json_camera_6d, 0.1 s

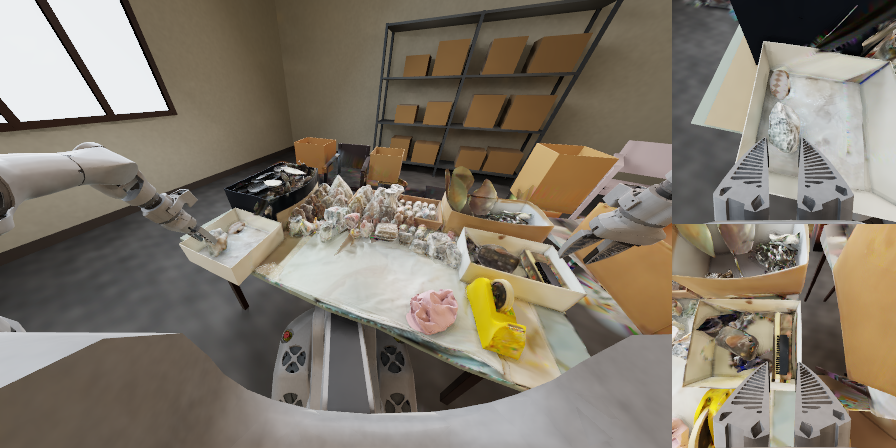R 711 96 557, 11 65 75, 91 23 -33, 48. L -524 63 763, 10 54 84, 97 15 -22, 57. Base. Camera 587, -1 -81 -58
{"right": {"position": [0.711, 0.096, 0.557], "rotation": [0.394, -0.719, 0.573, 0.913, 0.234, -0.335], "gripper": 0.048}, "left": {"position": [-0.524, 0.063, 0.763], "rotation": [0.239, -0.829, 0.505, 0.965, 0.148, -0.215], "gripper": 0.057}, "base": [0.000, 0.000, 0.000]}

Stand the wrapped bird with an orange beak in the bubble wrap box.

{"right": {"position": [0.711, 0.096, 0.557], "rotation": [0.394, -0.719, 0.573, 0.913, 0.234, -0.335], "gripper": 0.050}, "left": {"position": [-0.524, 0.063, 0.762], "rotation": [0.240, -0.829, 0.505, 0.965, 0.148, -0.216], "gripper": 0.059}, "base": [0.000, 0.000, 0.000]}
